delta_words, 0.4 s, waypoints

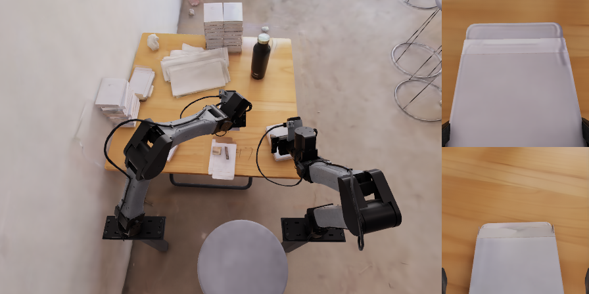R 230 875 513, -17 54 83, 98 0 20, 98. L 20 858 591, 9 75 65, 100 -7 -6, 86. Camera 956, -1 88 47, 100 1 0

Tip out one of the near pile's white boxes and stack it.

R right 1 down 27 near 4 tipnear 5 tipright 1 L left 13 down 47 away 39 tipaway 4 cw 1 tipleft 4 close 2
